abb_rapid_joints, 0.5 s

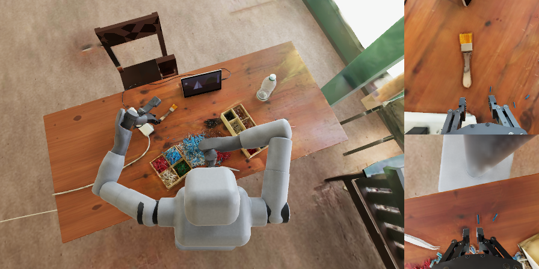R joints 97 11 -123 -107 8 -14 59, 186 -21 46, -31 -6 -95, -19 98 0, 12. L joints -34 54 29 -93 -20 63 -50, 502 285 112, 39 -33 -86, -65 -76 0, 37. Camera 17 36 1271, 31 -1 -95, -1 -100 0
T_ROB_R: MoveAbsJ [96.9,11.4,-122.8,-107.4,8.2,-14.4,58.9], vmax, fine, tool0;
T_ROB_R: g_MoveTo 12.1;
T_ROB_L: MoveAbsJ [-34.4,54.3,28.7,-92.8,-19.7,63.3,-49.7], vmax, fine, tool0;
T_ROB_L: g_MoveTo 36.8;

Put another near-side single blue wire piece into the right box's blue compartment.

T_ROB_R: MoveAbsJ [96.4,8.7,-122.4,-106.5,7.8,-14.9,59.1], vmax, fine, tool0;
T_ROB_R: g_MoveTo 11.7;
T_ROB_L: g_MoveTo 36.9;
